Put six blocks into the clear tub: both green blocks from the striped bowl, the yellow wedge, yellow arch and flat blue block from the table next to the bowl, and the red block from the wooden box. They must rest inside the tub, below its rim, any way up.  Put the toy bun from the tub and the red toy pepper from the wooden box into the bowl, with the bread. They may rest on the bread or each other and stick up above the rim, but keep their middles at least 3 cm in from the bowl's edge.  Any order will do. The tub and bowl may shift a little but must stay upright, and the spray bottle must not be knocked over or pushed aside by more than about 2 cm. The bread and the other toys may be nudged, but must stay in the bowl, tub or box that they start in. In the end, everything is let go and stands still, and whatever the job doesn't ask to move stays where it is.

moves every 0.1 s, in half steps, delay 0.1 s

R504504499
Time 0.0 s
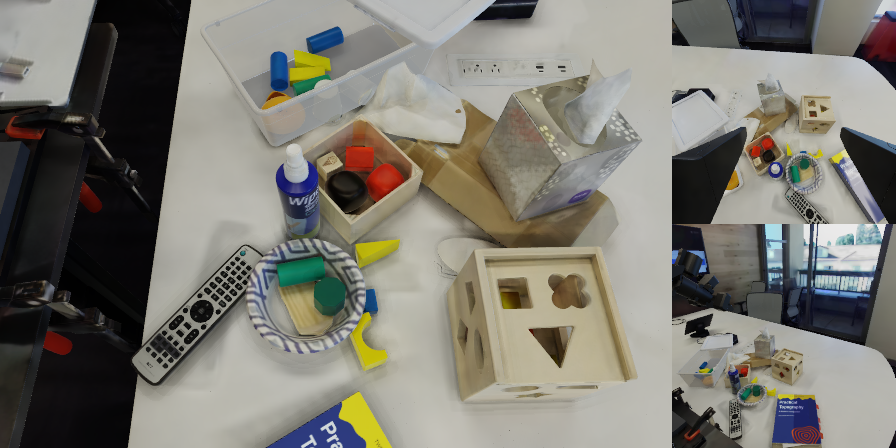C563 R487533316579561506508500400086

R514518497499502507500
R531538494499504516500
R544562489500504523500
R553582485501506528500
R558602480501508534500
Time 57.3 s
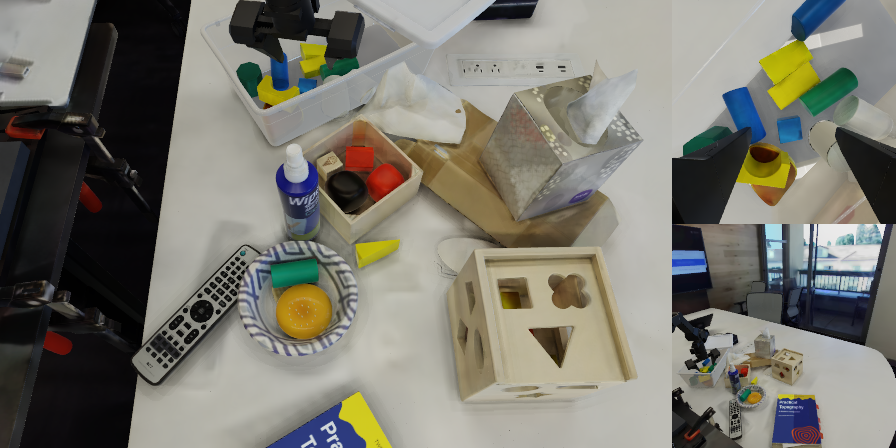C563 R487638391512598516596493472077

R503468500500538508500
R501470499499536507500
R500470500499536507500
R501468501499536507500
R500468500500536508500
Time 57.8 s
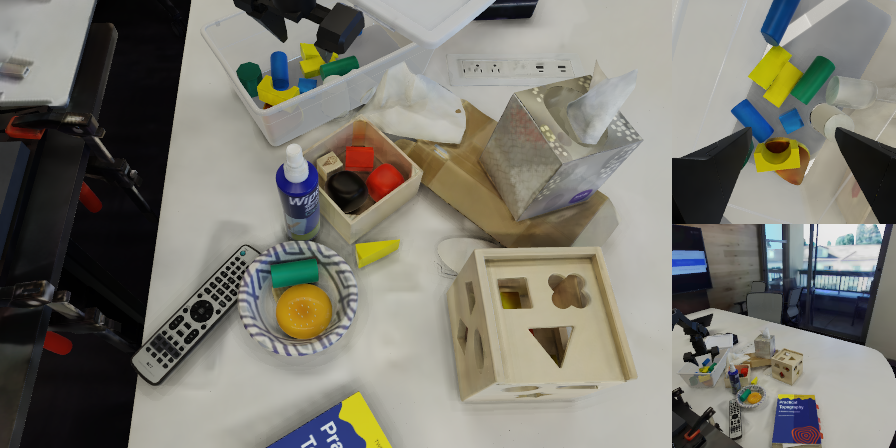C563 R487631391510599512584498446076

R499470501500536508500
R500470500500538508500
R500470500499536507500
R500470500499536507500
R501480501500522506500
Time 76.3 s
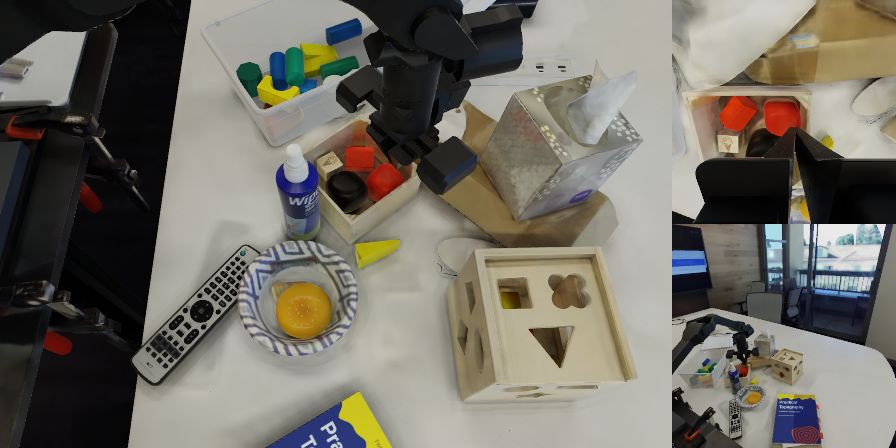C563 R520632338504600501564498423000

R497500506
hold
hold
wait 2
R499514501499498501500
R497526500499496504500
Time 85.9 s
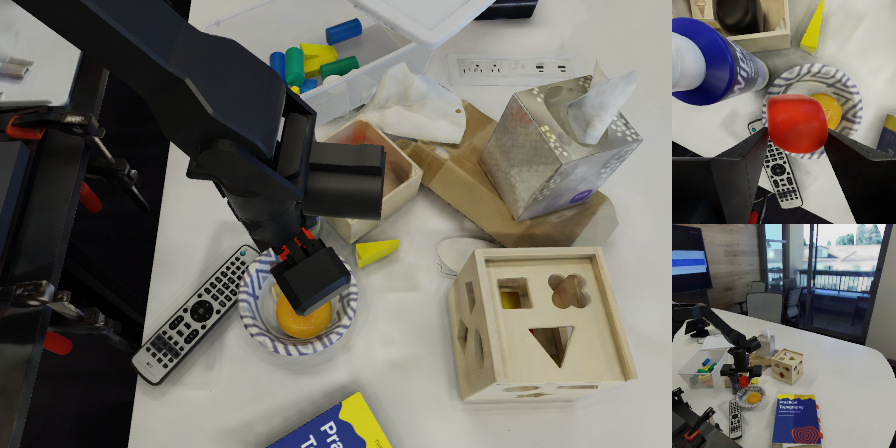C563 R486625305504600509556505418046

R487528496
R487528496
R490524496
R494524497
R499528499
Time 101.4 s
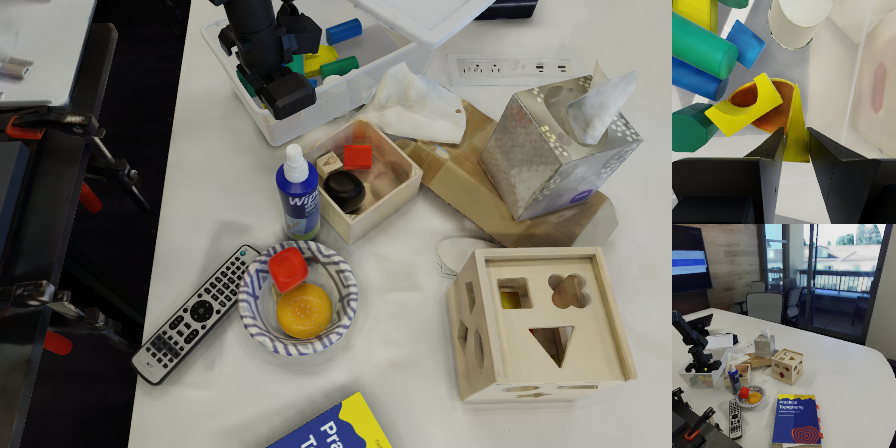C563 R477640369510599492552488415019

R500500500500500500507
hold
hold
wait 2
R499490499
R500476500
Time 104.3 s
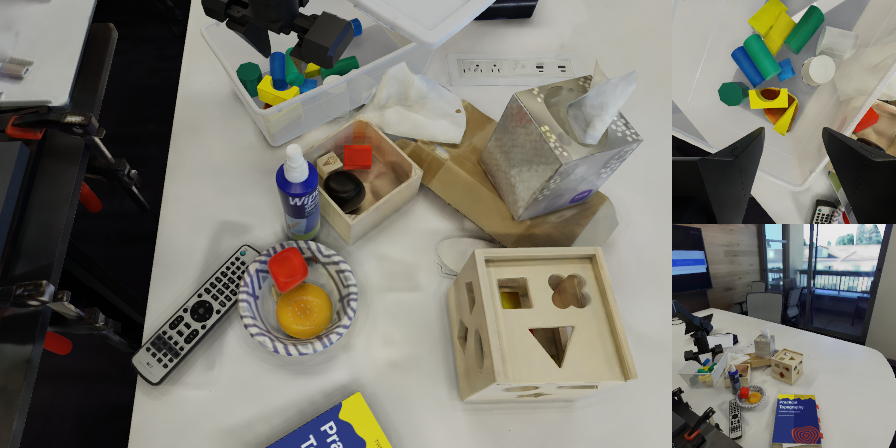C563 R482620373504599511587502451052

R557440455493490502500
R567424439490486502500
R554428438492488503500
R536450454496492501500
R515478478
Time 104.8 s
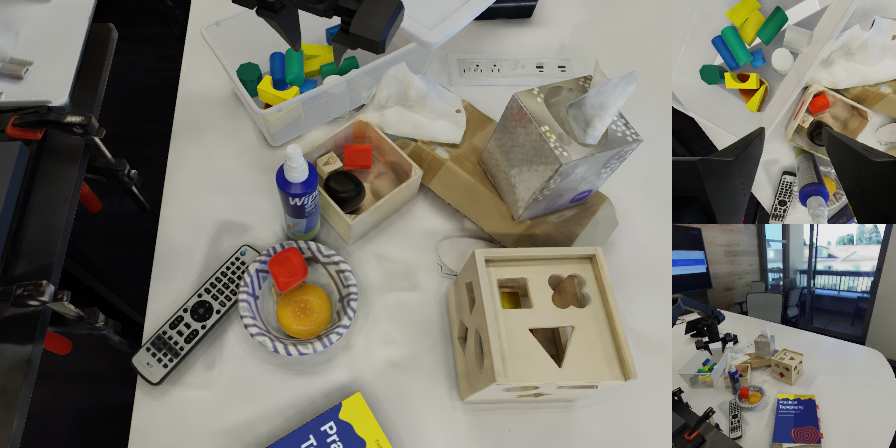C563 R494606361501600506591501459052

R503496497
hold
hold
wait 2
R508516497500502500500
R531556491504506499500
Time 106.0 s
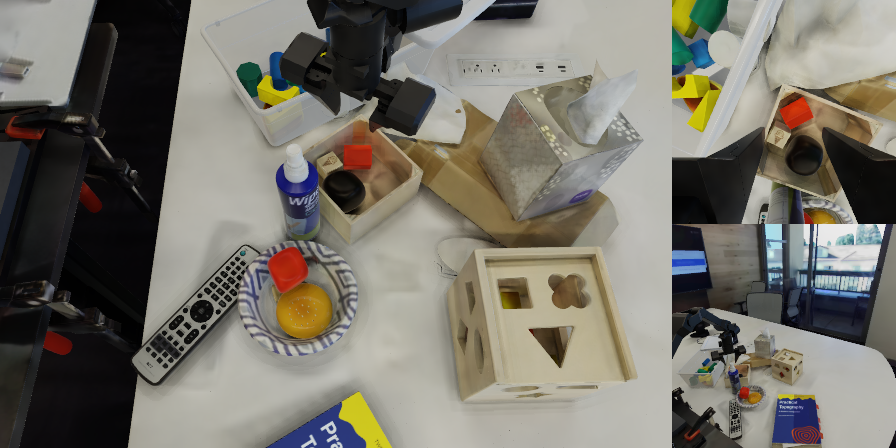C563 R507630354503599511587503451052

R504506501
hold
hold
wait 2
R500504497506488497494
R500508494513474493494
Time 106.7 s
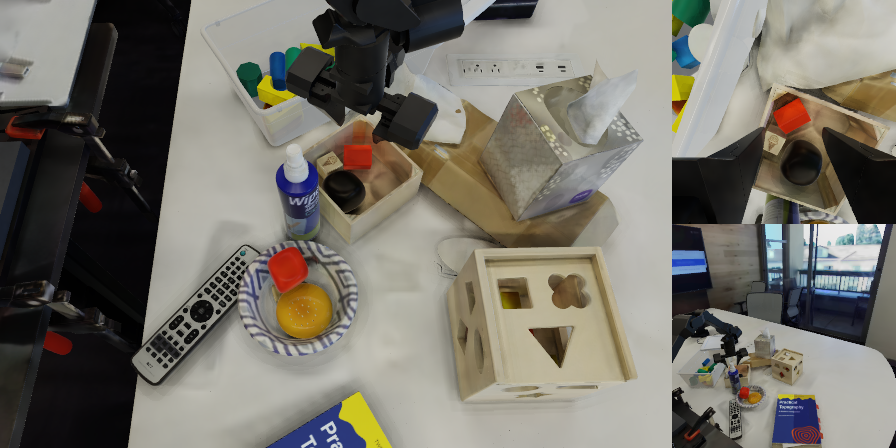C563 R507633353504599512588503452050

R500512492515466493500
R500512492517464491500
R500512494517464491500
R499512496517464491500
R501512496515464493500
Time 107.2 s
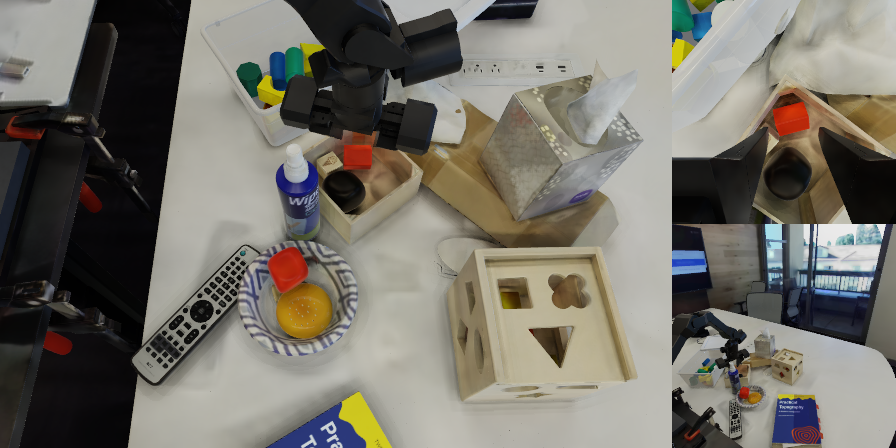C563 R507635352505596527598501479046

R501512496515464493500
R500520503510476496500
R500526506506490497500
R497532509
R502522507
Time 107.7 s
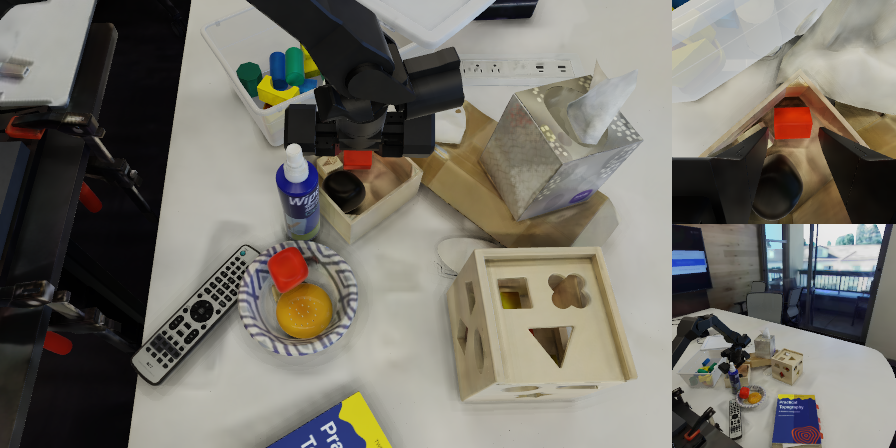C563 R507640352502593537600498499046

R500522508
R503522511
R500522511
R502518507
R500512503500500500494
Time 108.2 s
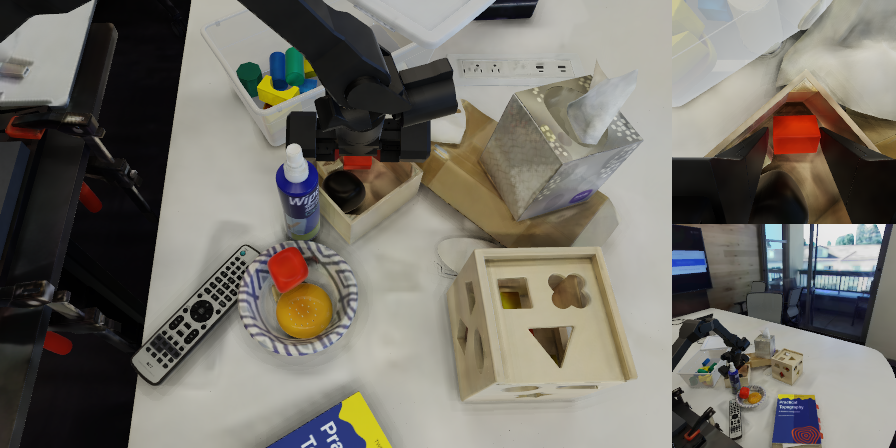C563 R508645354502593537600498499046

R500506500500500500494
R496506499499500501489
R496506499499500501489
R497506497499500501494
R499504499499500501489
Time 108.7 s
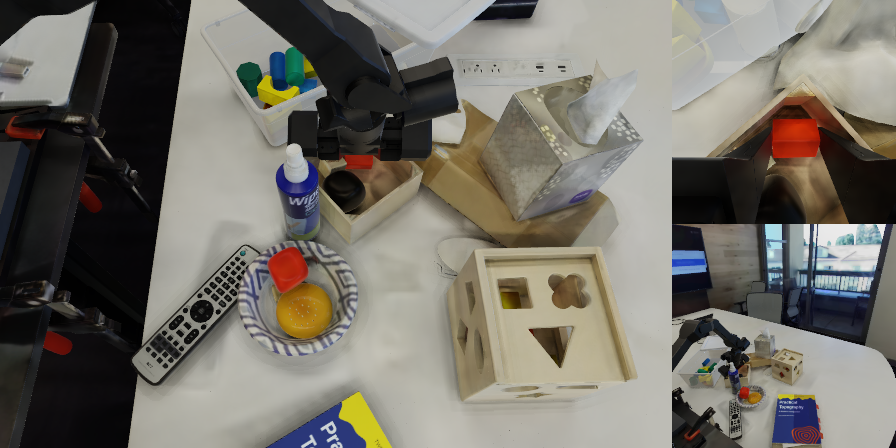C563 R508645355503593538600498499038

R497504500500500500494
R497504500500500500494
R497490497500498500494
R499480496499498501505
R497478497
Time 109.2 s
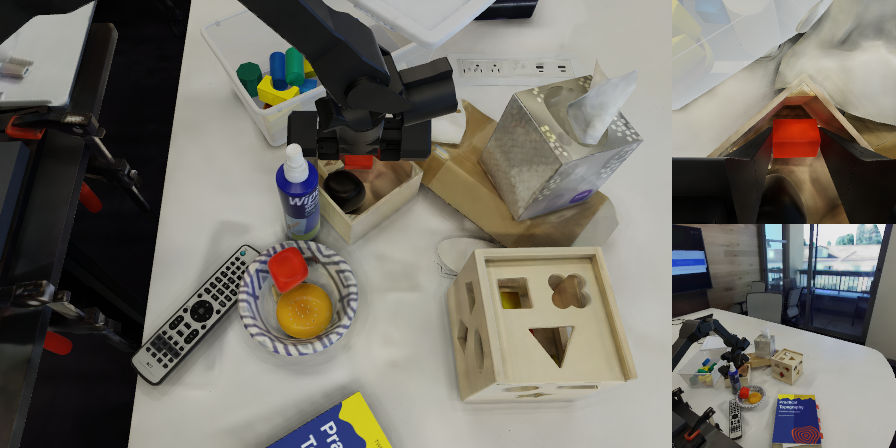C563 R507645354502593537600498499037

R501470499
R506468497
R501468499
R503470497
R500468497
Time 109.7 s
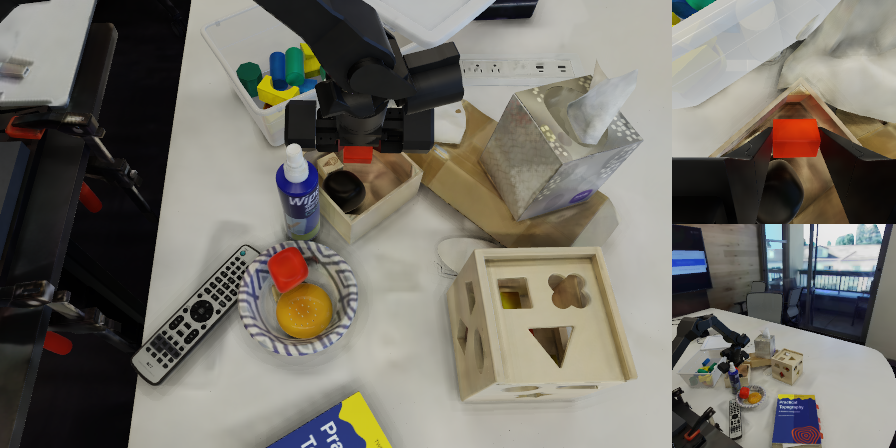C563 R507639353501593536600499499037

R501468499499500499500
R501468499496500499500
R501468499
R501476501
R501488501
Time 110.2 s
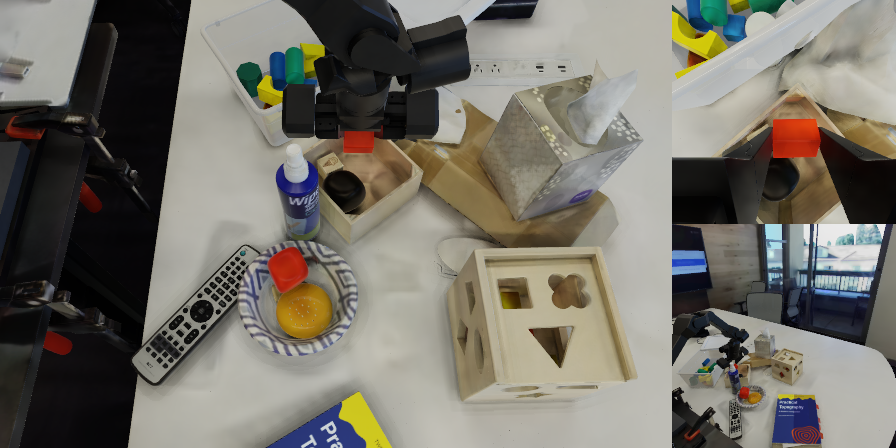C563 R507632353502594534600499499037

R501496501
hold
R501496501
R501496501
R501496501
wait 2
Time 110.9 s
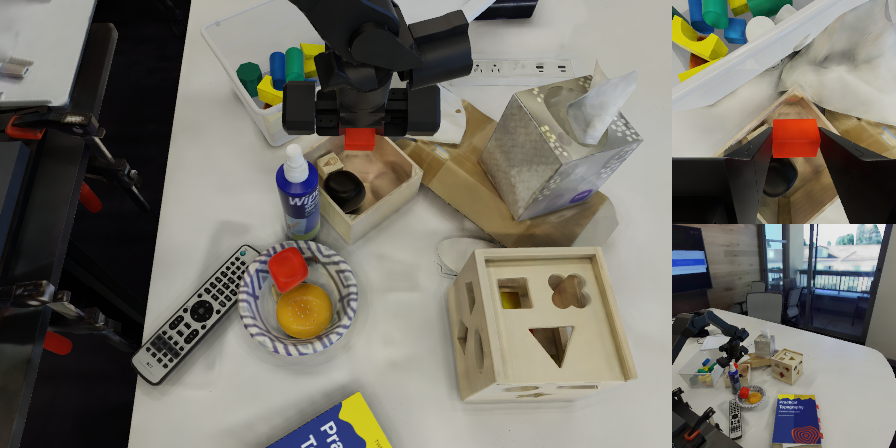C563 R508631353502594535600498499037

hold
R500490506496504501500
R499462521489510506500
R494428538480518509500
R488400550473524508500
R480394547473526505500
R477402539476524502500
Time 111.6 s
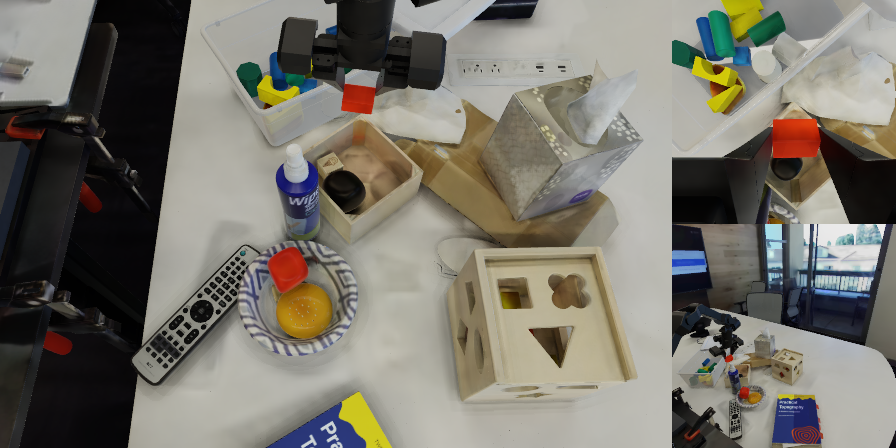C563 R506616361501598520599502486037

R482434522484516499500
R492472509493508499500
R497496500
hold
hold
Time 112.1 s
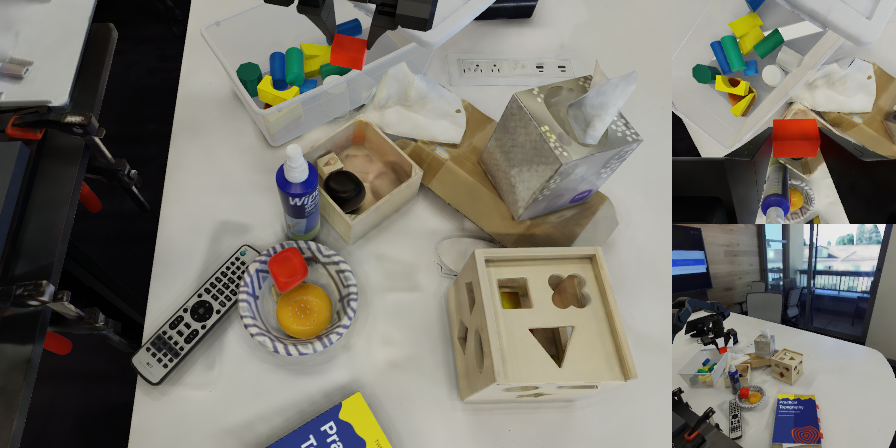C563 R504604365502599511597500477037

hold
R499508507
R499522533504506499500
R496542565508514494500
R486556595514520491500
R475568609517522494500
R465568614521522495500
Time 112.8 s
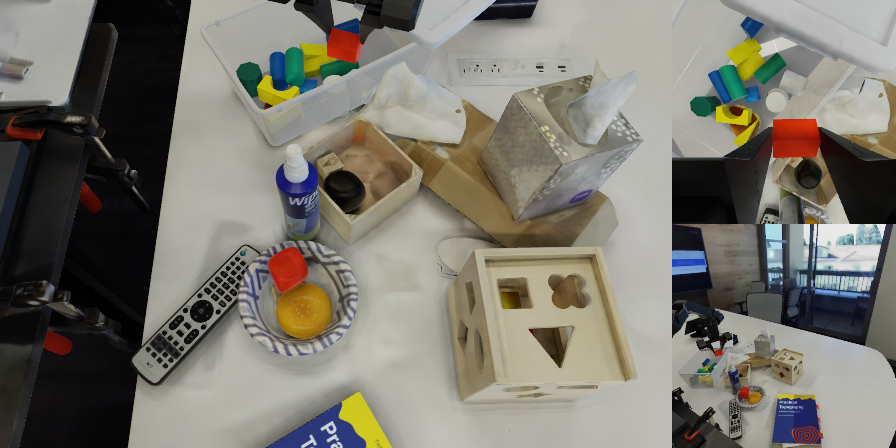C563 R502614379508598516594498467037

R458564607521522498500
R455554596520518500500
R462542574517516500500
R474526544511510500500
R489510517
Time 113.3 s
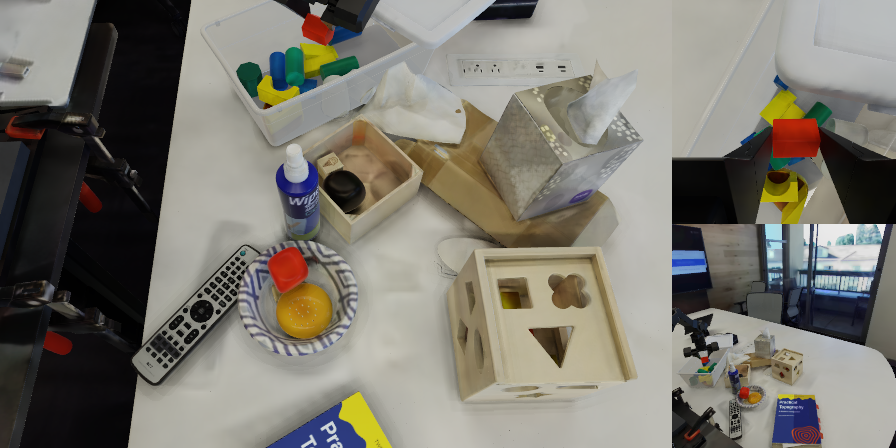C563 R492627402514595530588503452037

hold
hold
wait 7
R503504494504514499500
R507510490510528498500
R511512486513536498506
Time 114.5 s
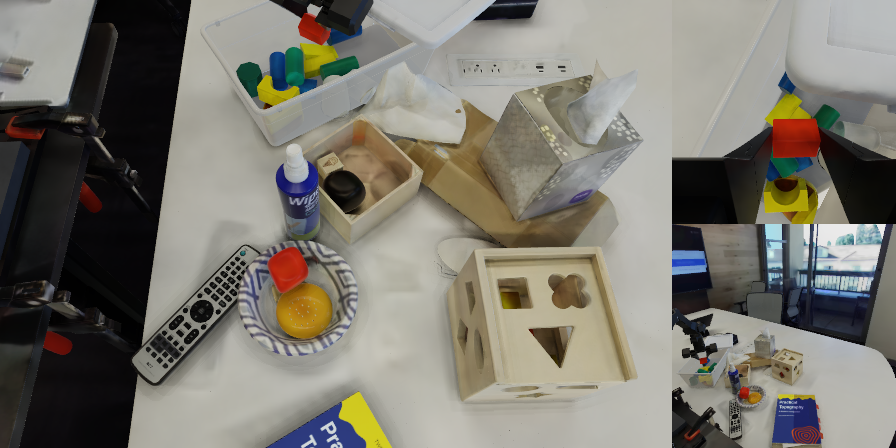C563 R491628403515594531586503449037

R511512488513536498500
R507520490508522500500
R504526496504508499500
R504528499
R501526499
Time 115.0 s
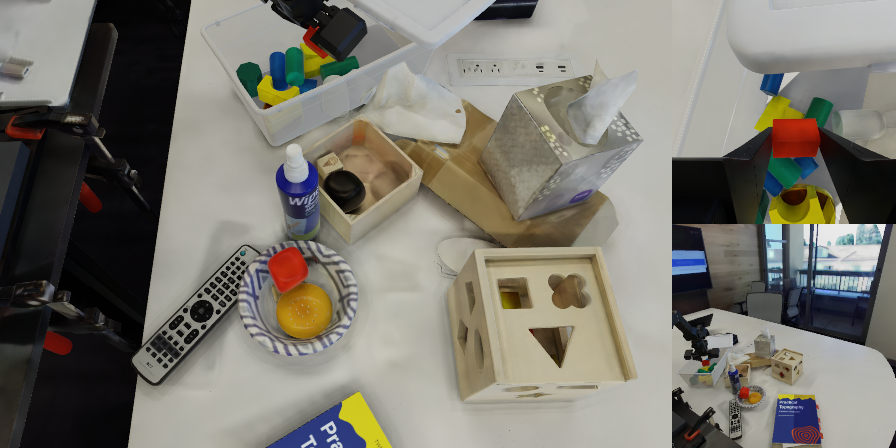C563 R493633400524591534572507431038

R501522499
R503512500500500500514
R501504501500500500512
R501500501500500500507
hold
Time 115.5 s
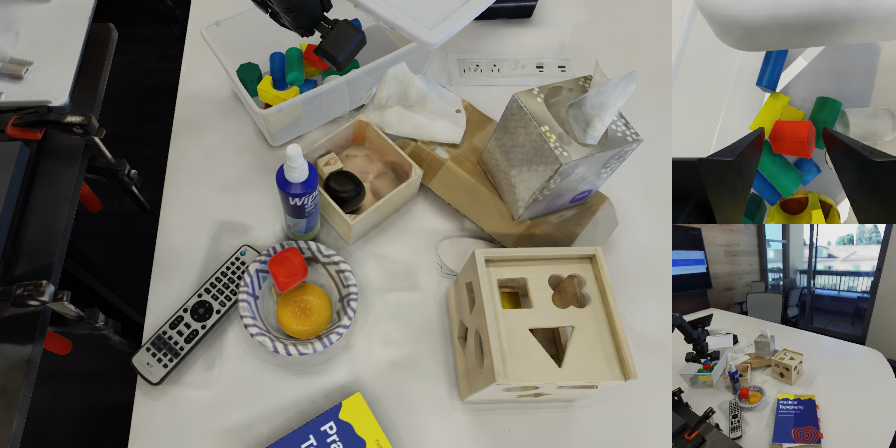C563 R493637400524591534572507431050

R503498500
hold
hold
R500486500
R500476500
R500468500
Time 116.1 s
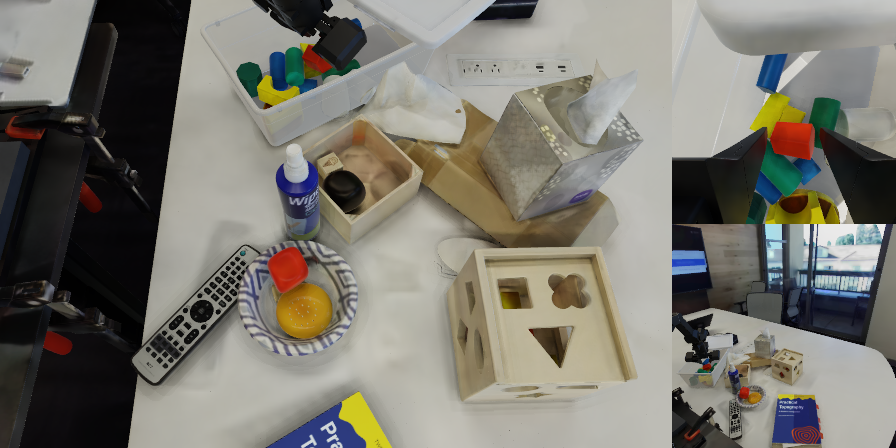C563 R493635400524591534572507431048

R499474501
R496476499496500501513
R493474493493500504513
R494472492493500504506
R493472493493500504500
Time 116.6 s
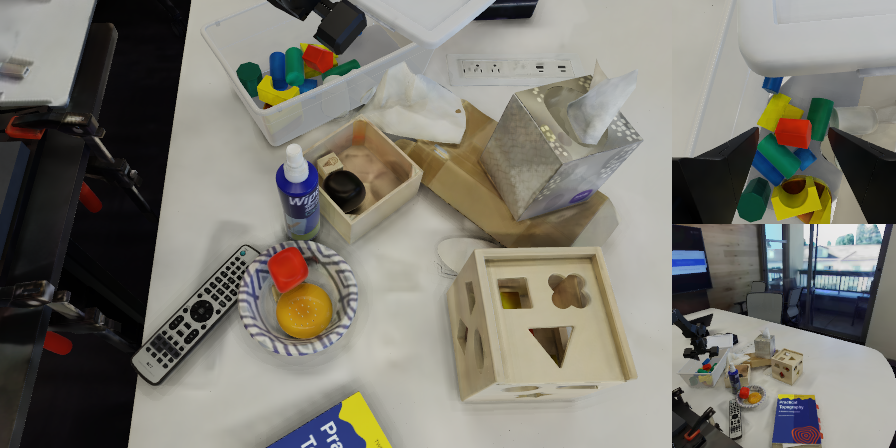C563 R492629399522592532572507431063

R493472493493500504500
R493476493494500503500
R494476492493500504500
R493476490489500506500
R493472493487500507500
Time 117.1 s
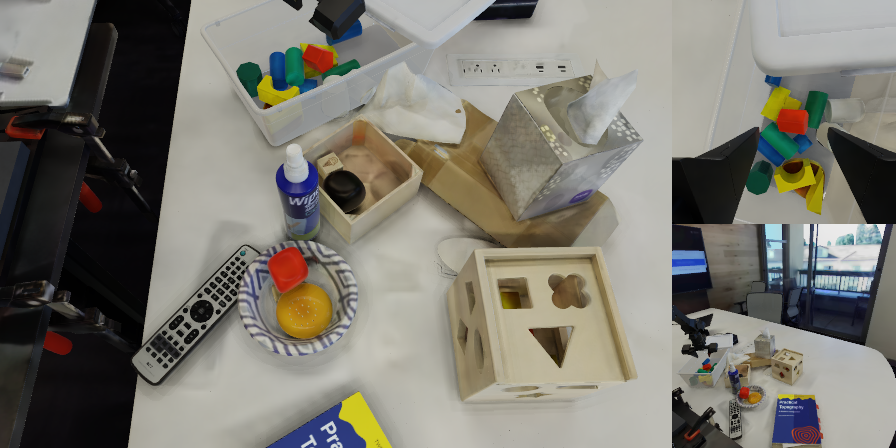C563 R491622397518595526572506431063

R490472493489500509500
R491474492490500507500
R490476490489500509500
R491476492487500507500
R491472492487500507500
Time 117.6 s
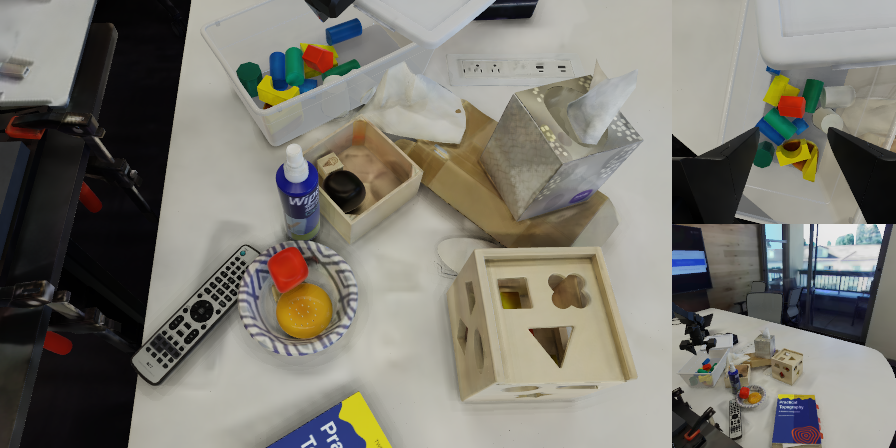C563 R489615395511598517572504430063

R490474490487500507500
R490476490490500507500
R490476490489500509500
R491476492489502509500
R493472490487500507500
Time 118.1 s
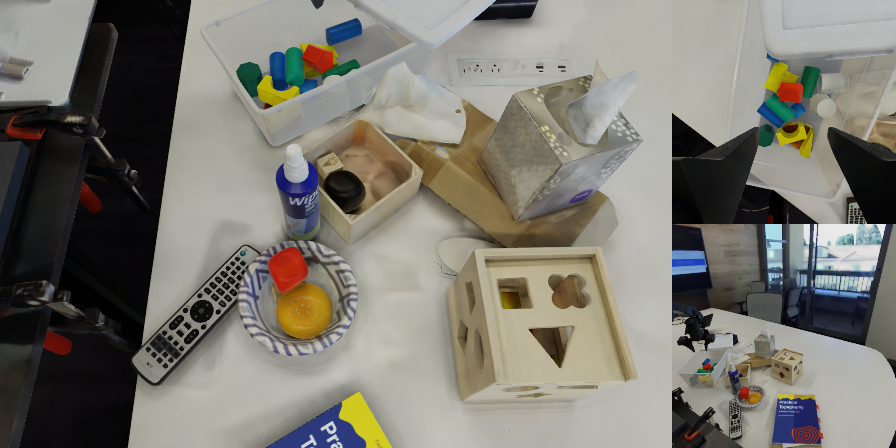C563 R487609394505599509572502430063

R490474490487500507500
R490476490490500507500
R496486496494500503500
hold
hold
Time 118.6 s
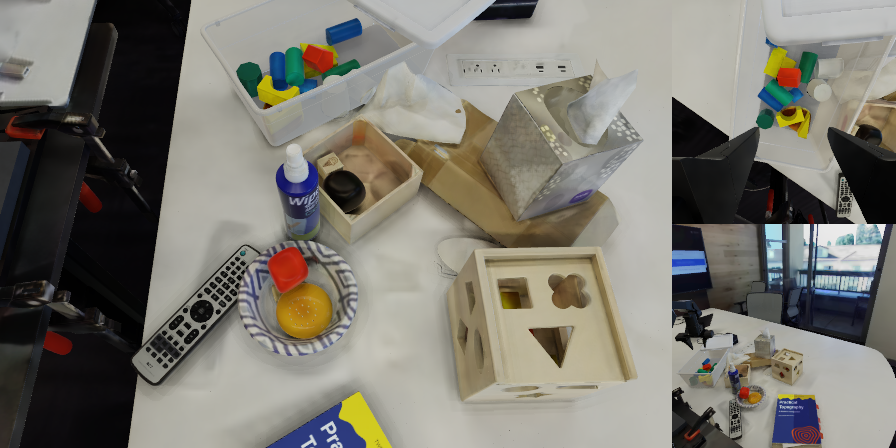C563 R485603392499600500572500430063

hold
hold
hold
hold
hold
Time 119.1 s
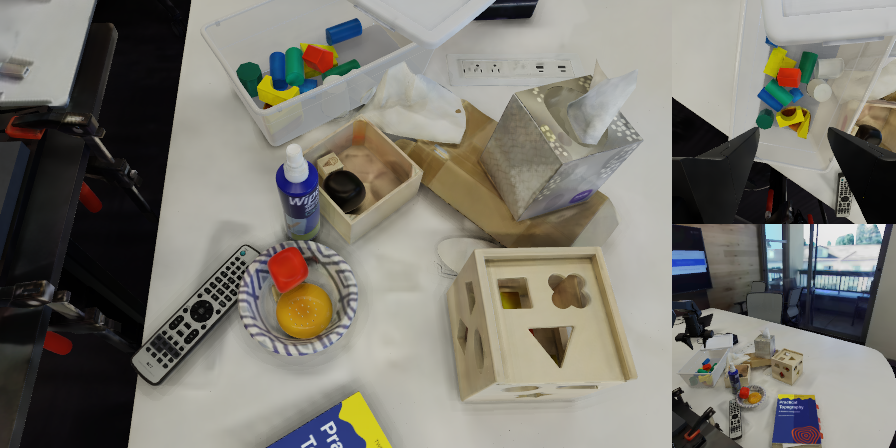C563 R485603392500600499572500430063

hold
hold
hold
hold
hold
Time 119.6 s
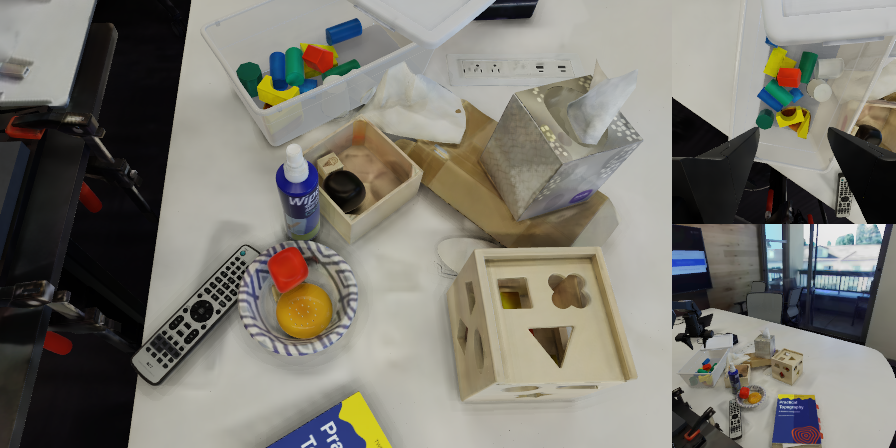C563 R485603392500600499572500430063

hold
hold
hold
hold
hold
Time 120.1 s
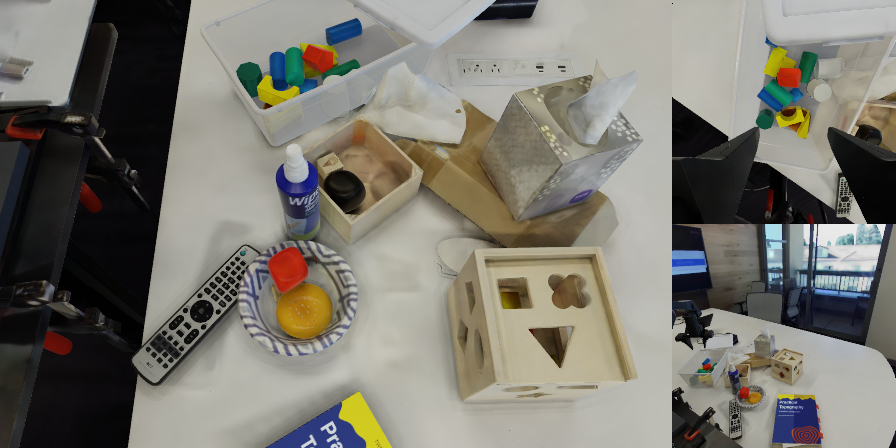C563 R485603392500600499572500430063

done
